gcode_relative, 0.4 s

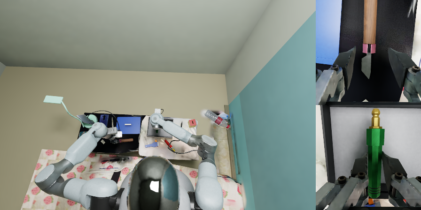R 496 23 76, 19 1 -98, -2 -100 -1, 18. L 362 329 86, 4 -20 -98, -99 -16 -1, 43. Camera 73 -12 1376, 43 3 -90, 5 -100 -1

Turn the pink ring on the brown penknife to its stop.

T1 G91 G1 X-0.1 Y-0.1 Z-0.5 A0.0 B0.0 C0.0 S0.0
T2 G91 G1 X-0.2 Y0.5 Z-0.4 A0.0 B0.0 C0.0 S43.5
